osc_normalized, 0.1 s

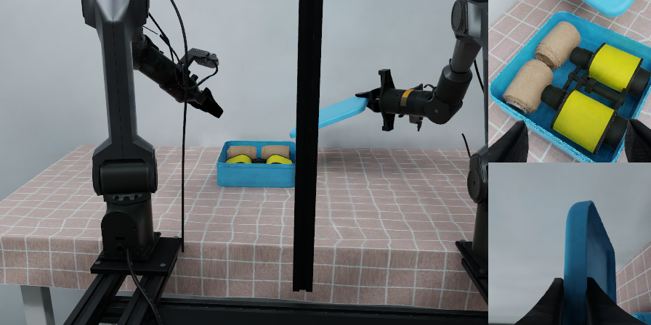R 486 -154 176, 75 66 -7, 3 -14 -99, 10. L 361 205 176, 43 -63 -65, -85 -53 -4, 55. Camera -735 57 419, 95 6 -32, 6 -100 -1

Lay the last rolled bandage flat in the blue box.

[0.000, 0.000, 0.000, 0.000, 0.000, 0.000, 0.99, -0.008, -0.001, 0.008, -0.009, 0.000, 0.009, -0.11]
